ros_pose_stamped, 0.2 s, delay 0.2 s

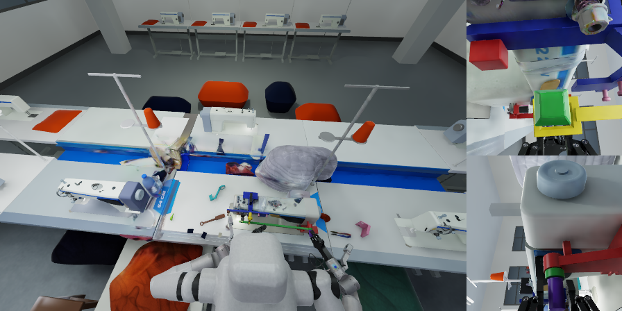R 242 -361 177, 92 40 1, 1 0 -100, 27. L 275 -94 182, 52 -86 0, -2 -1 100, 23. Camera -42 72 1210, 64 0 -77, -1 -100 -1
right_pose: {position: {x: 0.2418, y: -0.3611, z: 0.1774}, orientation: {x: -0.589, y: 0.384, z: -0.392, w: 0.593}}
right_gripper: {position: 0.0265}
left_pose: {position: {x: 0.2752, y: -0.0938, z: 0.1824}, orientation: {x: 0.684, y: 0.183, z: 0.196, w: 0.678}}
left_gripper: {position: 0.0228}

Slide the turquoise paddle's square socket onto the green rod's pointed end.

right_pose: {position: {x: 0.2417, y: -0.3610, z: 0.1775}, orientation: {x: -0.589, y: 0.385, z: -0.392, w: 0.593}}
right_gripper: {position: 0.0257}
left_pose: {position: {x: 0.2516, y: -0.1001, z: 0.1814}, orientation: {x: 0.685, y: 0.185, z: 0.194, w: 0.678}}
left_gripper: {position: 0.0234}
